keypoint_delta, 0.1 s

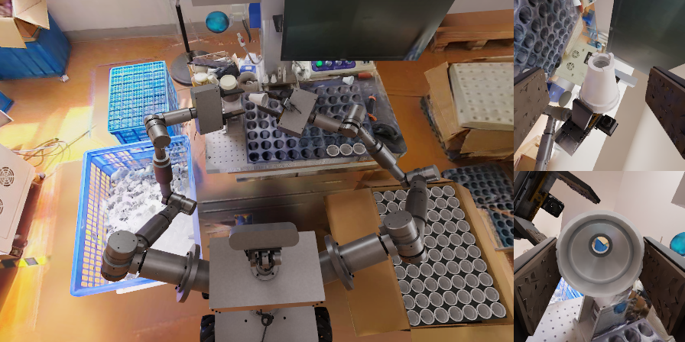R 14 797 684, -90 1 43, 42 -24 88, 48. L -72 794 683, 87 21 45, 0 -91 42, 66. Camera 1114, -2 89 46, 100 2 0

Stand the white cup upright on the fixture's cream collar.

R500500500505497510495503490 L510502506499507496499492503
